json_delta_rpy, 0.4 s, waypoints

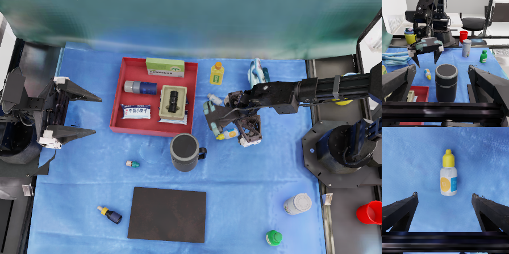R 59 -161 61, -5 12 -99, 94 33 0, 69. L -9 186 301, -3 -100 -6, -100 3 -1, 69. Camera -272 -29 942, 35 0 -94, 3 -100 1

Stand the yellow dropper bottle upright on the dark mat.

{"right": {"position": {"x": 1.5, "y": 5.4, "z": -0.7}, "rotation": {"roll": 0.1, "pitch": 0.2, "yaw": -0.2}}, "left": {"rotation": {"roll": -0.1, "pitch": 0.1, "yaw": 0.0}}}
